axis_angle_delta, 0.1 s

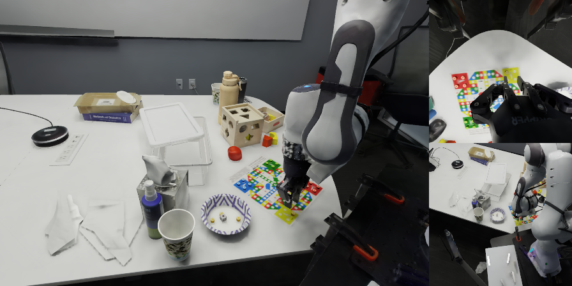R 339 -4 60, -14 1 -99, 11 99 0, 31. Camera 167 515 590, 58 -59 -56, -70 -72 4

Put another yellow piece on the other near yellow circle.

position: 4.2 5.0 2.3; rotation: -0.13 -0.43 -0.89 5.7; gripper: 3.2
